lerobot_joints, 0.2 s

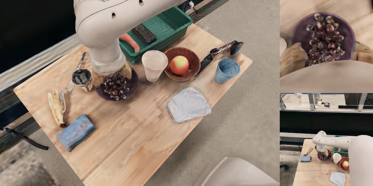R joints 2 52 49 75 -40 72 -91, 611 7 83, -1 0 -100, 53 85 0, 97. Camera 336 192 616, 30 -35 -89, -76 -65 0
{"j1.pos": 2.4, "j2.pos": 52.0, "j3.pos": 49.1, "j4.pos": 75.2, "j5.pos": -40.2, "j6.pos": 72.2, "j7.pos": -91.5, "grip.pos": 67}

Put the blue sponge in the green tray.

{"j1.pos": 3.9, "j2.pos": 50.0, "j3.pos": 49.8, "j4.pos": 74.5, "j5.pos": -39.0, "j6.pos": 73.9, "j7.pos": -86.5, "grip.pos": 68}
